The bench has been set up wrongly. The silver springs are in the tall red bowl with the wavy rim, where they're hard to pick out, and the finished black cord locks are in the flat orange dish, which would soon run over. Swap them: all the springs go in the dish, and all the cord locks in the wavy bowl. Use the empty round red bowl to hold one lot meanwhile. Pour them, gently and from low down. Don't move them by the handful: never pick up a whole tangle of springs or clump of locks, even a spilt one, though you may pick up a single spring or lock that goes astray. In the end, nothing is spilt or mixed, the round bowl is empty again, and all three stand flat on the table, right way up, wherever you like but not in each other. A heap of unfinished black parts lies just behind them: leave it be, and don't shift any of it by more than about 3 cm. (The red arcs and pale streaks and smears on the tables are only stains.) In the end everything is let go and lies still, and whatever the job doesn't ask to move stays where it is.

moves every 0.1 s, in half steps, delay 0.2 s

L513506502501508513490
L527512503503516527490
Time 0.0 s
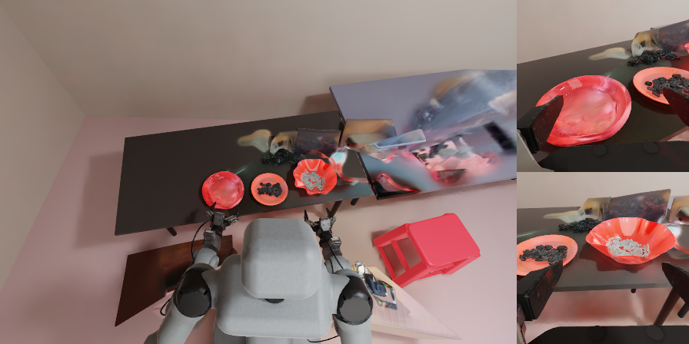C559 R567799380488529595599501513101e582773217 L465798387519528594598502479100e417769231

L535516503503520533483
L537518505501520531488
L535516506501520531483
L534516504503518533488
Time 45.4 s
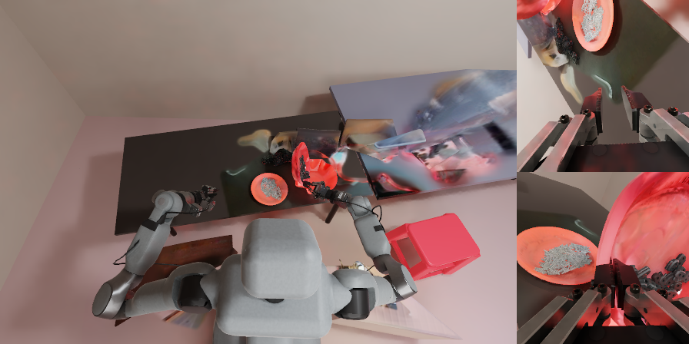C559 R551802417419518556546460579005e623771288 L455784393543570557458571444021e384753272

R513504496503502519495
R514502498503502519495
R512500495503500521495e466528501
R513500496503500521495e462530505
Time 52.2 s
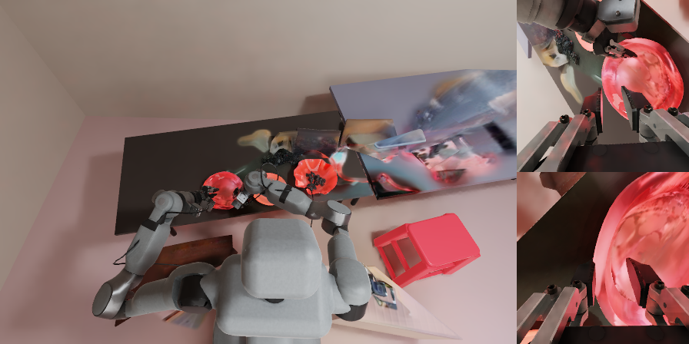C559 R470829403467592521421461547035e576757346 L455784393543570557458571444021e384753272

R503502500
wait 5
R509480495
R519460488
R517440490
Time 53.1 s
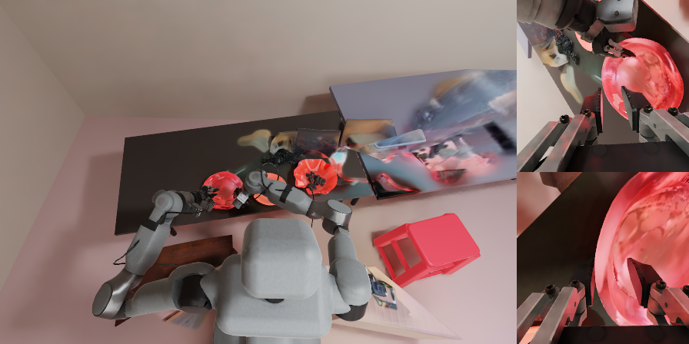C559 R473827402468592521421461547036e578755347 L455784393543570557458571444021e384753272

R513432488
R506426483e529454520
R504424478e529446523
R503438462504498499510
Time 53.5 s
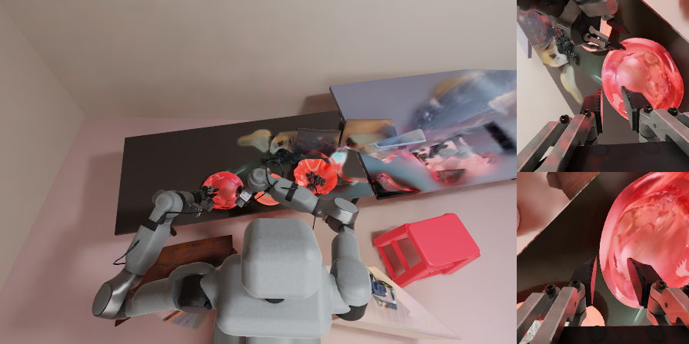C559 R475814399467592521421461548036e583751348 L455784393543570557458571444021e384753272

R500458443501498499510
R497472440500498500507
R495478453501498501511e518466511
R498484462500498500510e515458513
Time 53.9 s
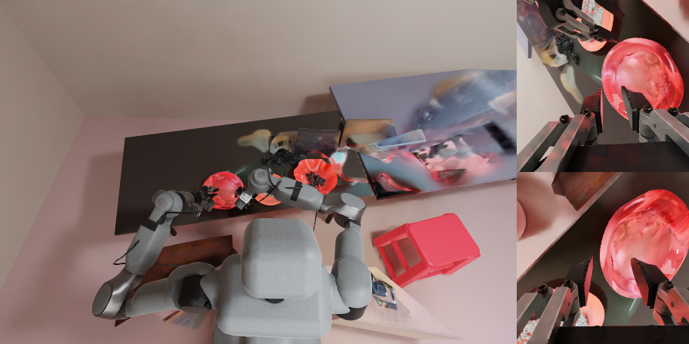C559 R476806390467592522421461548045e587745350 L455784393543570557458571444021e384753272

R501488472501498499506
R498490474
R500494479e507476507
R501496483e505470509
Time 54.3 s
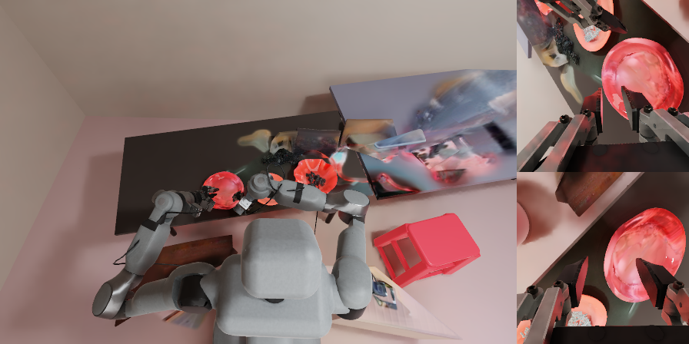C559 R475803384467592522421460547054e589740352 L455784393543570557458571444021e384753272

R503494489
R501494486
R499496484
R501496486e501478507
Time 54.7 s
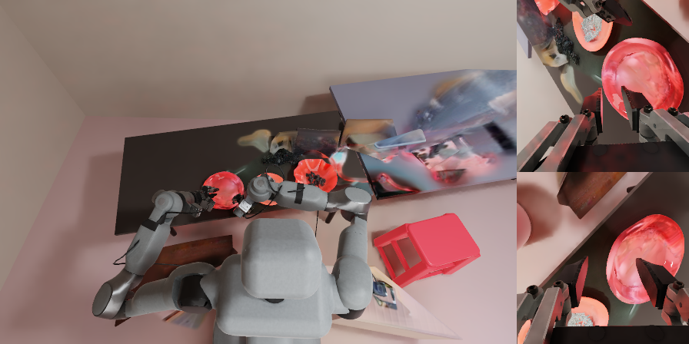C559 R475802381467592522421460547054e590737353 L455784393543570557458571444021e384753272

R500498492e501480507
hold
hold
hold
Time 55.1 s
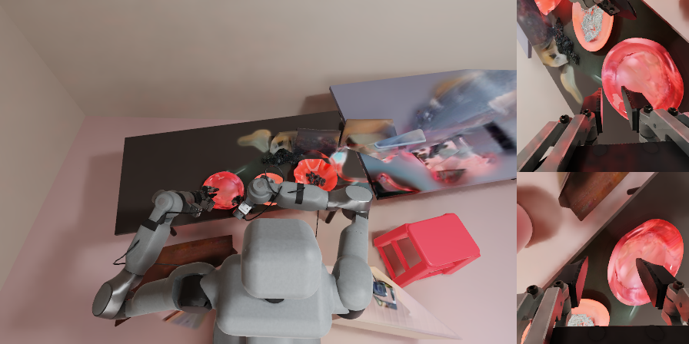C559 R475802379467592521421461547054e591735353 L455784393543570557458571444021e384753272

hold
hold
hold
hold
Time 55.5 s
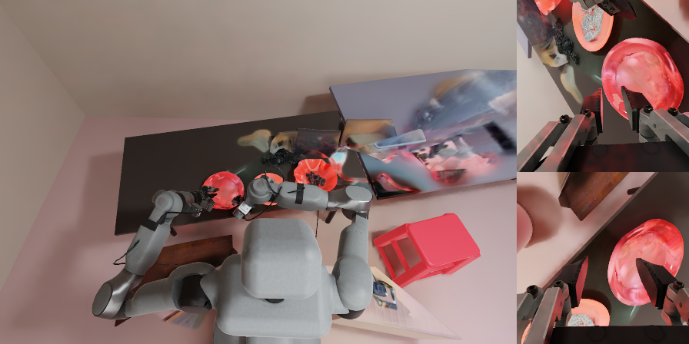C559 R475802379467592521421461547054e591735353 L455784393543570557458571444021e384753272

hold
hold
hold
hold
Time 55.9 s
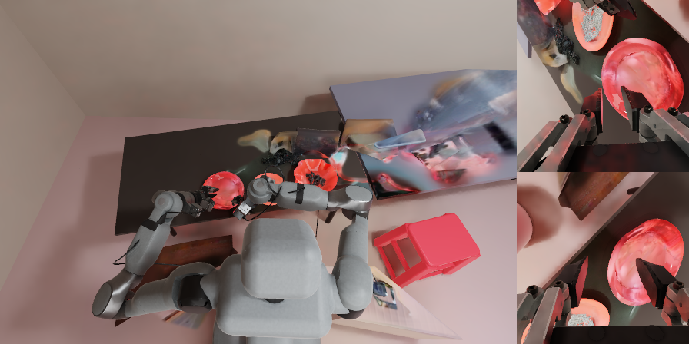C559 R475802379467592521421460547054e591735353 L455784393543570557458571444021e384753272

hold
hold
hold
hold
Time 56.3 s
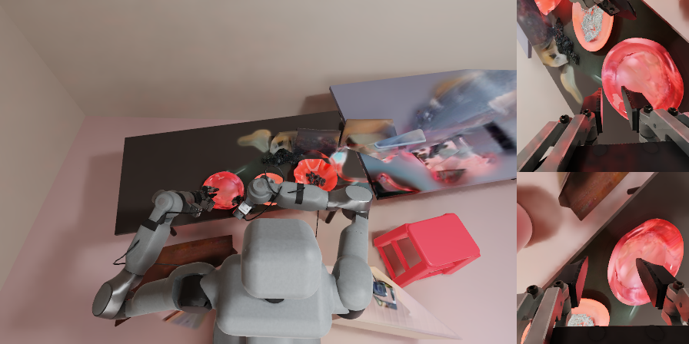C559 R475802379467592521421460547054e591735353 L455784393543570557458571444021e384753272

done
